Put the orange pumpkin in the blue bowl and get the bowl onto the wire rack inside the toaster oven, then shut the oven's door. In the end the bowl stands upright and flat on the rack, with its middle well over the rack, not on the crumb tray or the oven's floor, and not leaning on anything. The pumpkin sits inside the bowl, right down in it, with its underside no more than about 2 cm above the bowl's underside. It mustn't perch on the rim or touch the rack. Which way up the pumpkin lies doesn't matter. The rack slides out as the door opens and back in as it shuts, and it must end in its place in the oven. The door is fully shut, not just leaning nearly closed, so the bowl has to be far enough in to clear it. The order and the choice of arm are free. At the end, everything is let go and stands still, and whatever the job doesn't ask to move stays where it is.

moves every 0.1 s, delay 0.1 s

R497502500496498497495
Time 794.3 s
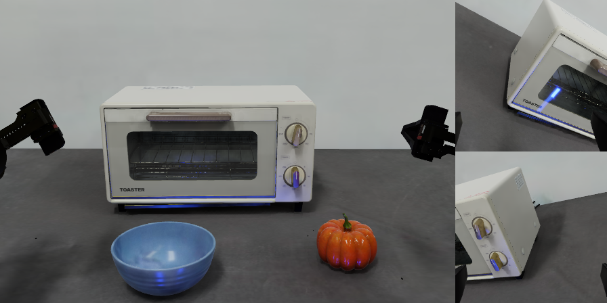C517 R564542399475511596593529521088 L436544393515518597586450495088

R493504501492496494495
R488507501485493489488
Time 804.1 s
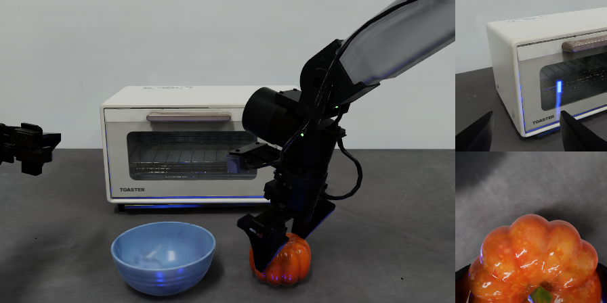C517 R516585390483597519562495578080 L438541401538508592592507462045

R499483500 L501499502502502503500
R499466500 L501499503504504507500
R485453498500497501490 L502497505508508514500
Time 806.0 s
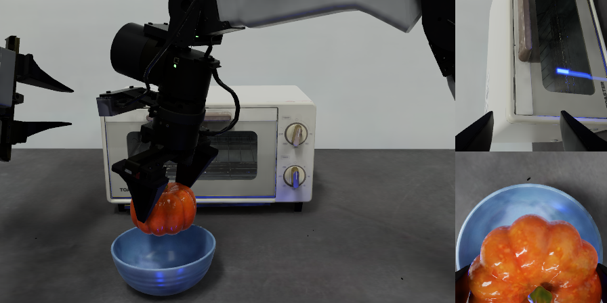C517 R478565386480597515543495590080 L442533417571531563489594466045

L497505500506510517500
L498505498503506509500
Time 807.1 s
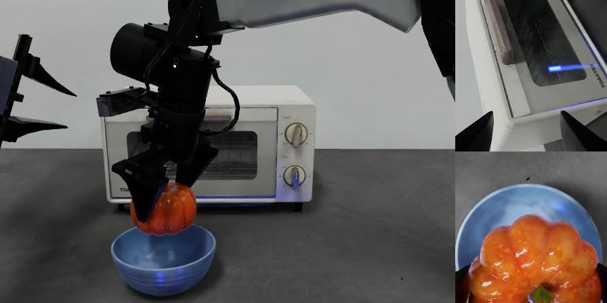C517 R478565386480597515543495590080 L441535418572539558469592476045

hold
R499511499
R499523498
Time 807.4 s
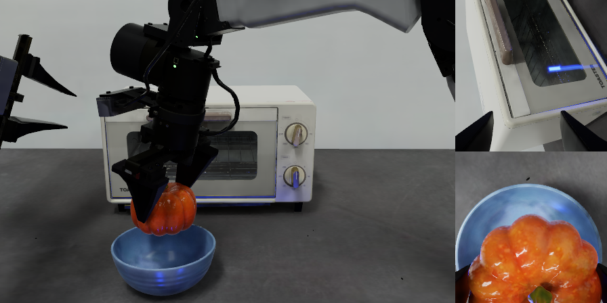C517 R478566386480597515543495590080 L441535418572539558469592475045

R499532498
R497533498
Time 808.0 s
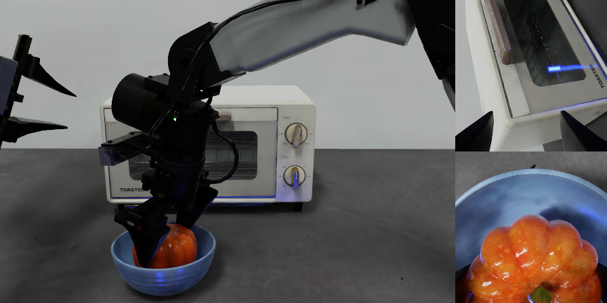C517 R478580385480597515543495590080 L441535418572539558469592475045

R499509501
R499504501
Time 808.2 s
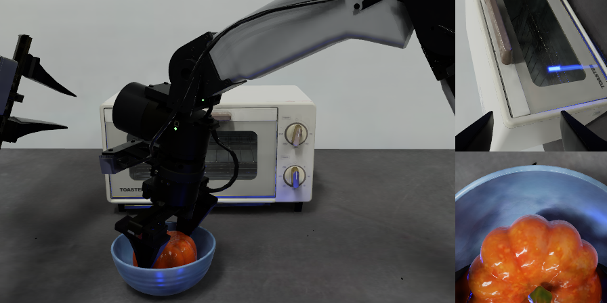C517 R478582385480597515543495590080 L441535418572539558469592475045

hold
hold
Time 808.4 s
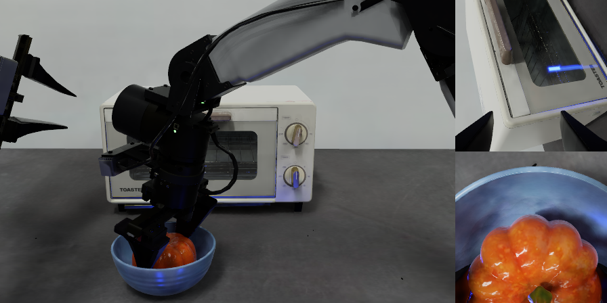C517 R478583385480597515543495590080 L441535418572539558469592475045

hold
hold
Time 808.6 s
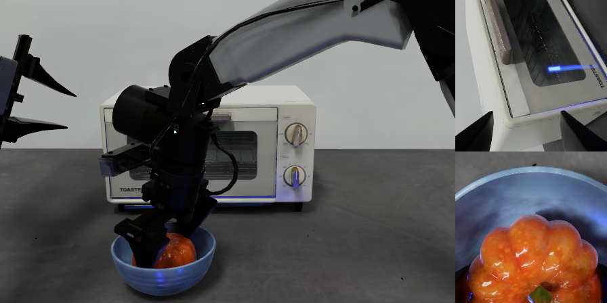C517 R478583385480597515543495590080 L441535418572539558469592475045

hold
hold
R500500499500500500514
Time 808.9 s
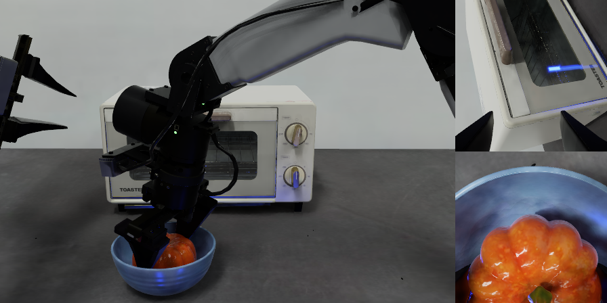C517 R478583385480597515543495590080 L441535418572539558469592475045

R500500500500500500508
R500499500500499500507
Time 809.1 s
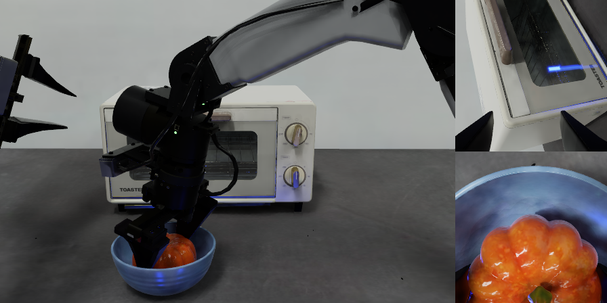C517 R478583385480597515543495590083 L441535418572539558469592475045

hold
hold
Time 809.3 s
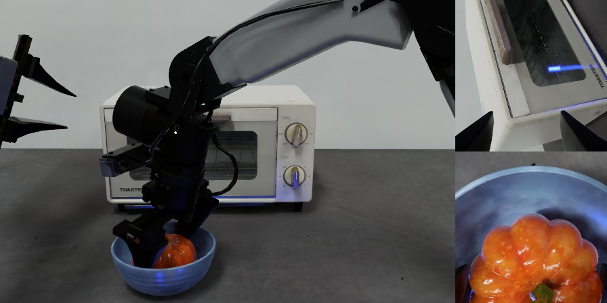C517 R478583385480597515543495590087 L441535418572539558469592475045

hold
R504485498
R507472496
R508459494
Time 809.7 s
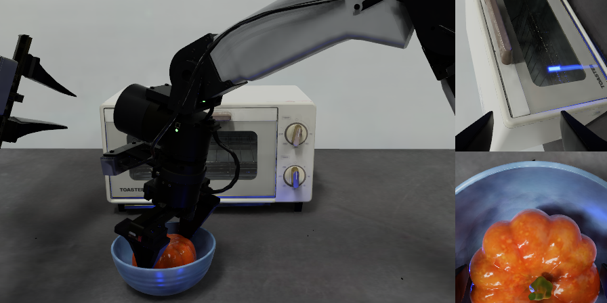C517 R479581385480597515543495590087 L441535418572539558469592475045

R508456493
R501471489507504504485
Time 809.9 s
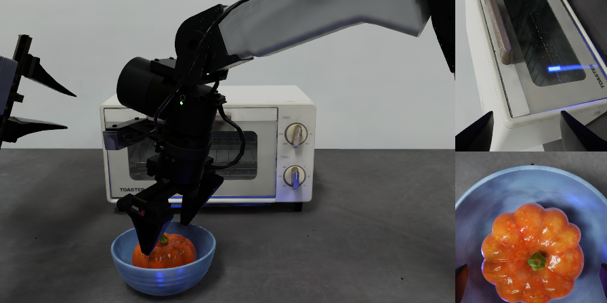C517 R480573384479597515543495590087 L441535418572539558469592475045

R493485486515509508485
R482496484521513512474
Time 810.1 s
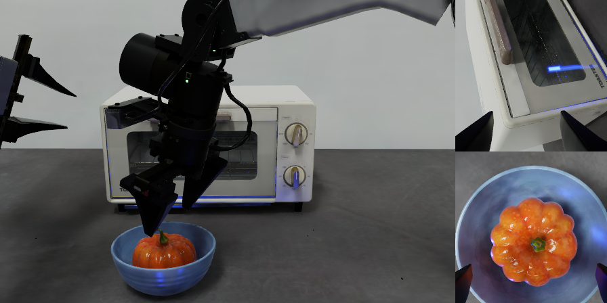C517 R480568382477595521545491589077 L441535418572539558469592475045

R476498487523515515481
R475499490524516517472
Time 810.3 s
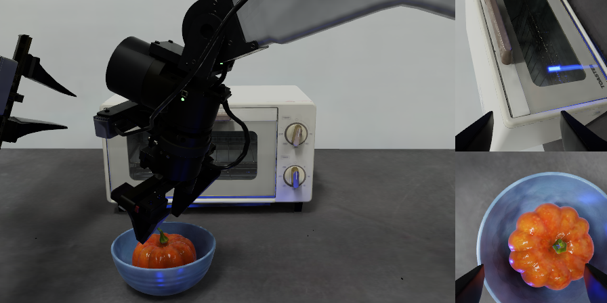C517 R477568378473590535551483584061 L441535418572539558469592475045

R475498490525517517481
R480496492521514515481
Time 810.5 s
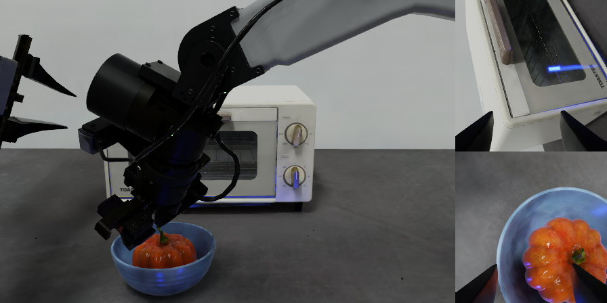C517 R472569376469581550560476576043 L441535418572539558469592475045

R485497495516512512489
R493497501509508507494
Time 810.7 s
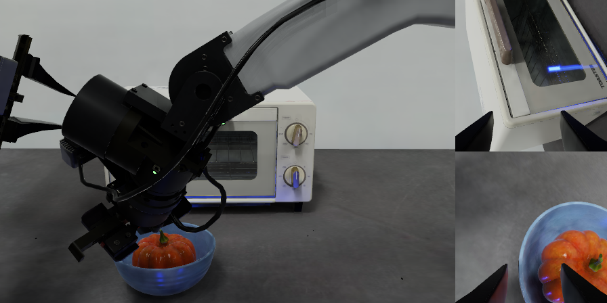C517 R468569374466571562567472569032 L441535418572539558469592475045

R497498502504504504500
R500498503502502502500
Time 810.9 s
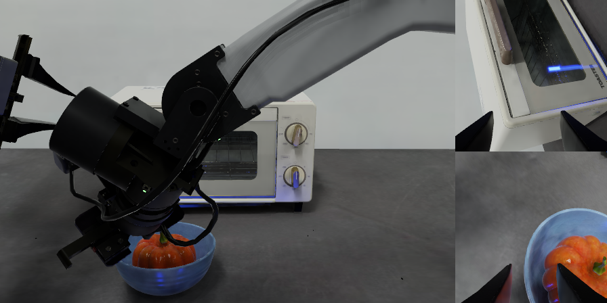C517 R467568374466567566570471565029 L441535418572539558469592475045

R500499502
R500499502
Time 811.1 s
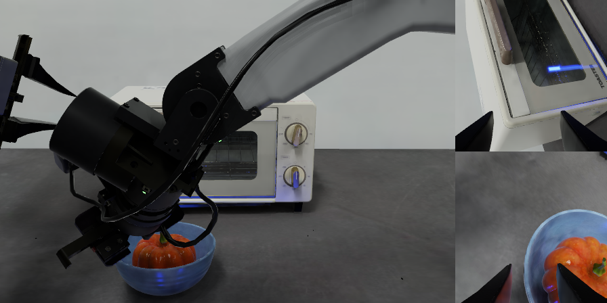C517 R467568374466566567571471565029 L441535418572539558469592475045

R500499502
hold
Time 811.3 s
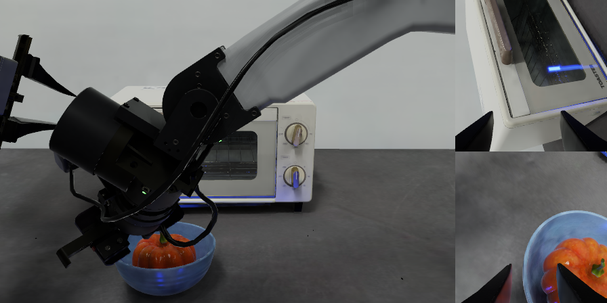C517 R467568374466566567571471564029 L441535418572539558469592475045

hold
hold
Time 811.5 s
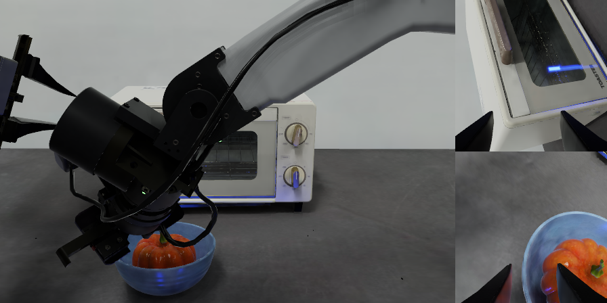C517 R467568374466565568572471564029 L441535418572539558469592475045

R497511505
R494522510
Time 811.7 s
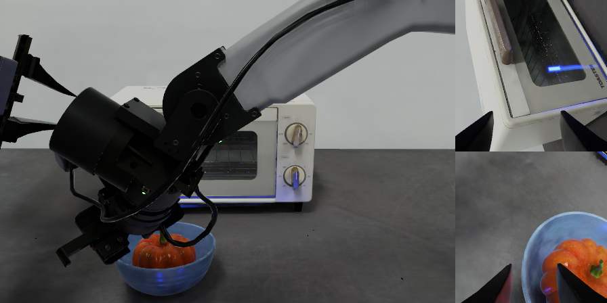C517 R467568375466565568572472563029 L441535418572539558469592475045

R494525511
R493521508
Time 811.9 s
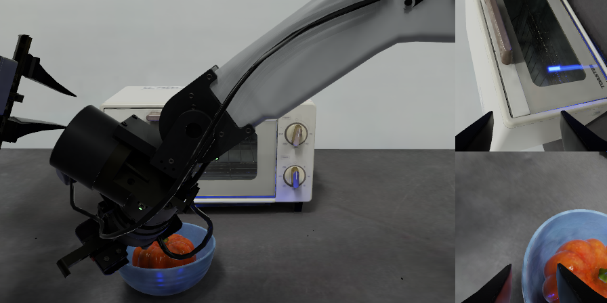C517 R466573377467565569573471562029 L441535418572539558469592475045

R493517505
R494518505
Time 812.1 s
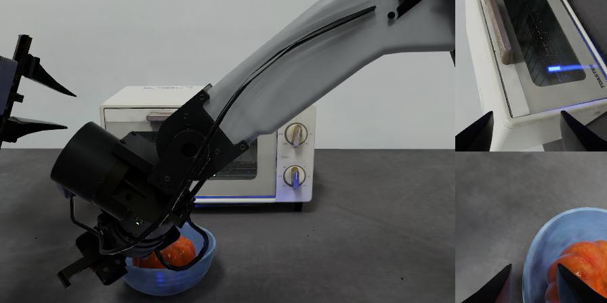C517 R465577379467565569573471562029 L441535418572539558469592475045

R496511503
R497504500
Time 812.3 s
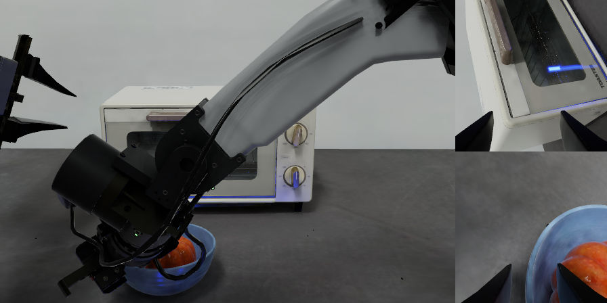C517 R465580380467565569573471562029 L441535418572539558469592475045

R497501498
R498501498
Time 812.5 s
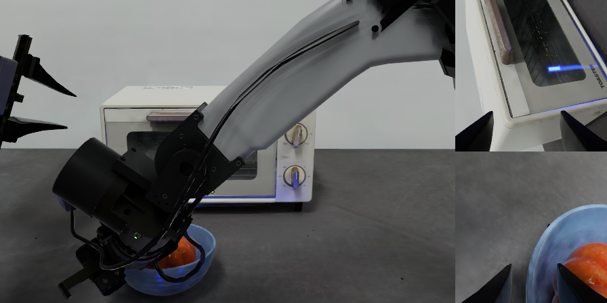C517 R464580380467565569573471562029 L441535418572539558469592475045

R498501498
R498501498
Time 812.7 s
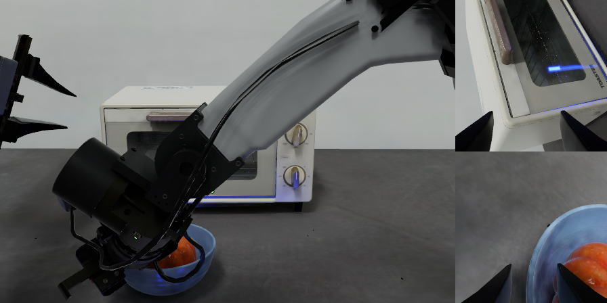C517 R464580380467565569573471562029 L441535418572539558469592475045

hold
hold
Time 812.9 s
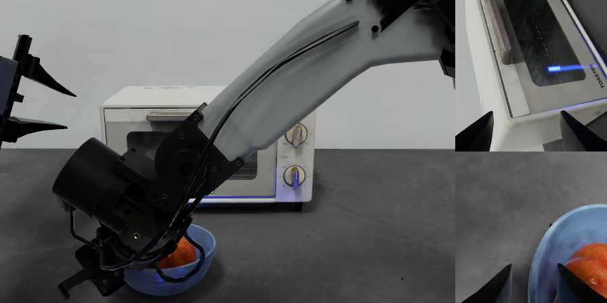C517 R464581380466565568572471563029 L441535418572539558469592475045

hold
hold
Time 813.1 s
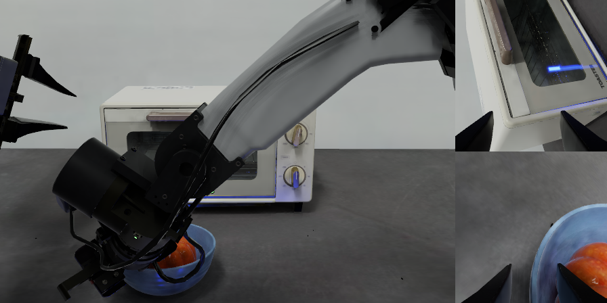C517 R464581380466565568572471563029 L441535418572539558469592475045

R500500500500500500471
R500499500500500500471
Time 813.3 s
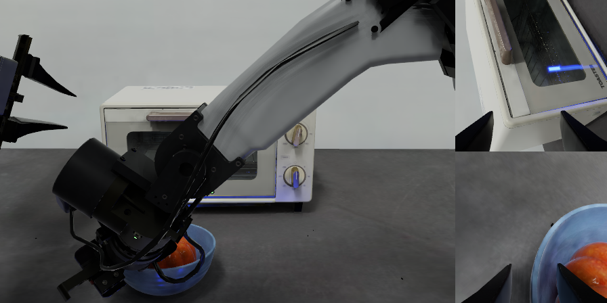C517 R464581380466565568572471563022 L441535418572539558469592475045

R500499500500500500485
R500500500500500500493
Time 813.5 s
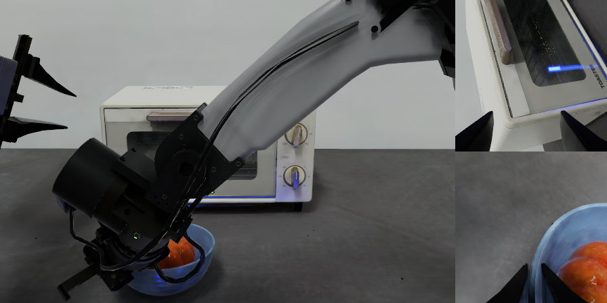C517 R464581380466565568572471563007 L441535418572539558469592475045

R500500500500500500493
R500499500500500500493
R500486500 L514502505
R500472500 L527505510
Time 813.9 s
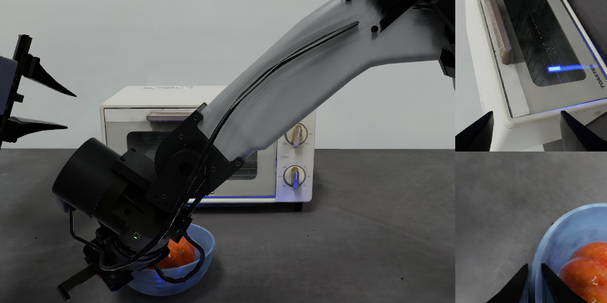C517 R464581379466566568572471564007 L442535418572539557470592475045

R512461501500503500493 L537506517501499501495
R524459501500505500493 L540507521501497501495
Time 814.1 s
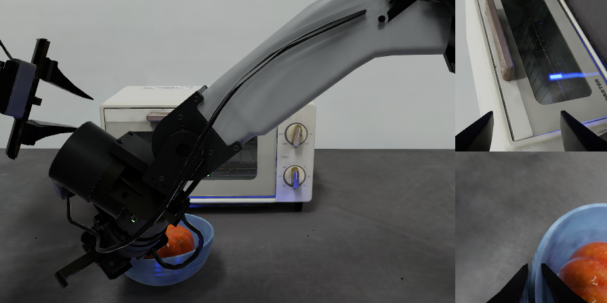C517 R464575379466566567571471564007 L449537419573539556469592475044

R540467502501509500493 L542506523501497501494
R549473503502511500493 L542506524501496501500
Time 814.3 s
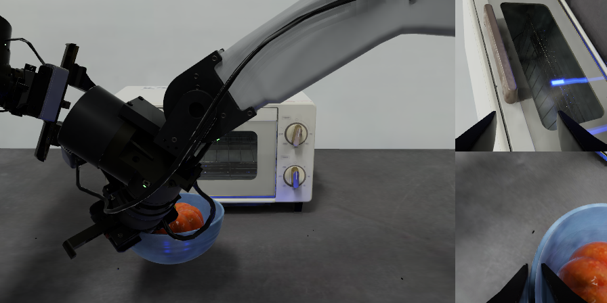C517 R469568379468566567573473562007 L458539422573540555469592476040

R554477503502512499493 L535505523501496501500
R553476503501512499493 L528504523501496500500
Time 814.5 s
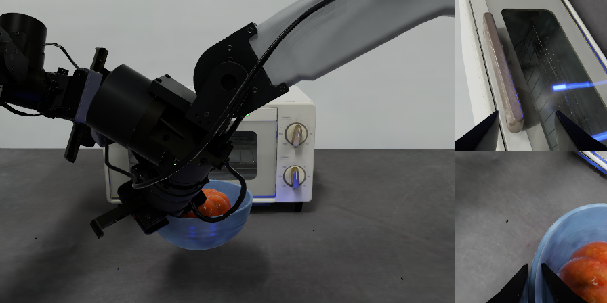C517 R478563379472566569577472558007 L466540426573540555468592475037

R543480503502511500493 L518501526502497500500
R534485503502509500493 L512498528502498500500
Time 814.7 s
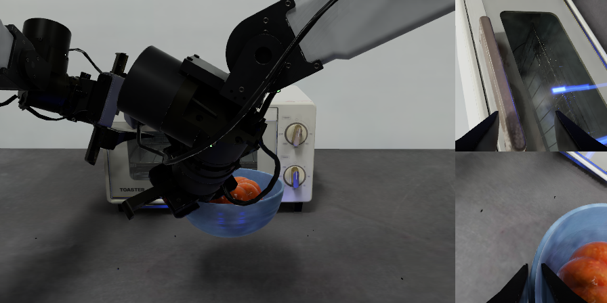C517 R487559379476567571580472553007 L472542430572541556469591474037

R520492503502506500493 L505497519502498500500
R510495503502503500493 L502497509
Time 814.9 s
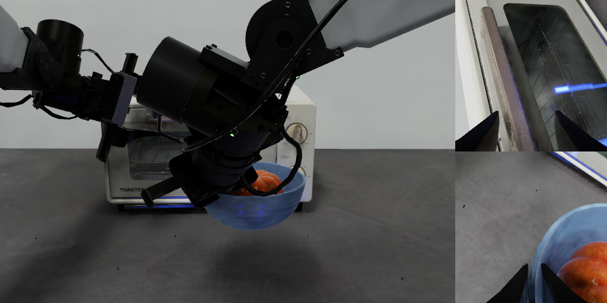C517 R491557380479567572583472549007 L474542434572541556469591474037

R505497503 L500497504
R505497503 L499497504
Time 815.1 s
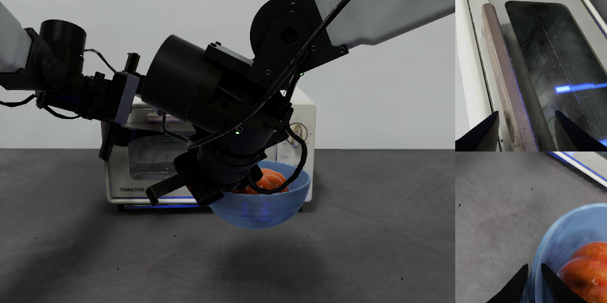C517 R492557380480567572583472549007 L474542435572540556469592474037

R504496503 L499497504
R504496503 L499497504
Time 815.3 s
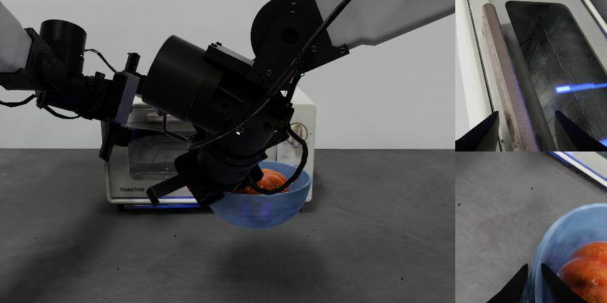C517 R493556380480567572583472549007 L474542435572540556469592474037

R503497503 L499498503
R502498502
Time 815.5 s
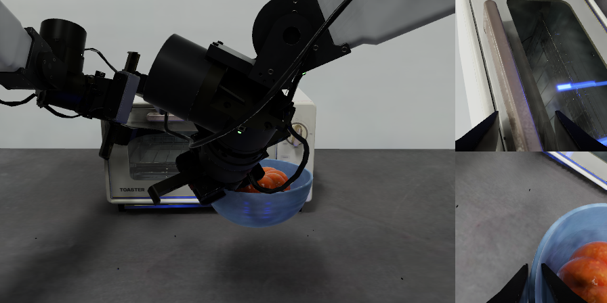C517 R493556380480566573583472548007 L474542435572540557469592475037

hold
hold
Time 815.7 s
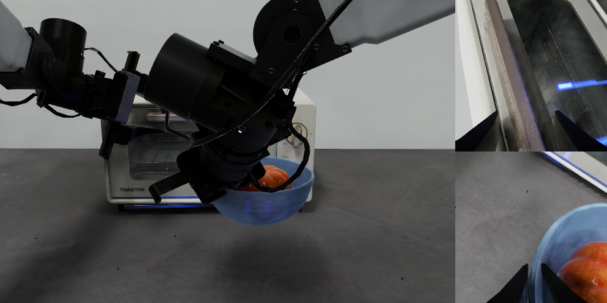C517 R493556380481565573583472547007 L474542435572540557469592475037

hold
hold
L500500500500500500462
